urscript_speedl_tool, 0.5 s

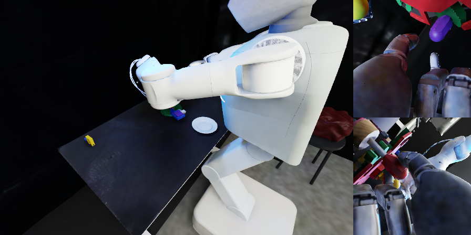R 75 422 911, -37 51 -77, 90 2 -43, 20, tips -45 -80 199, -44 -109 200, -26 -75 100, -5 -78 93, 13 -85 83. L -103 396 943, 44 72 54, -77 -1 64, 33, tips -45 75 197, -44 116 197, -25 77 99, -4 79 94, 15 84 84. Camera 622, 0 62 79, 100 0 0

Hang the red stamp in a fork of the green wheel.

speedl(in_tool([-0.005, -0.011, 0.009, 0.00, 0.00, 0.00]), a=5) # right
rq_move(255) # right
set_thumb([0.000, 0.000, 0.000]) # right
set_index([0.000, 0.000, 0.000]) # right
set_middle([0.000, 0.000, 0.000]) # right
set_ring([0.000, 0.000, 0.000]) # right
set_little([0.000, 0.000, 0.000]) # right
speedl(in_tool([0.000, 0.000, 0.000, 0.00, 0.00, 0.00]), a=5) # left
rq_move(163) # left
set_thumb([0.000, 0.000, 0.000]) # left
set_index([0.000, 0.000, 0.000]) # left
set_middle([0.000, 0.000, 0.000]) # left
set_ring([0.000, 0.000, 0.000]) # left
set_little([0.000, 0.000, 0.000]) # left
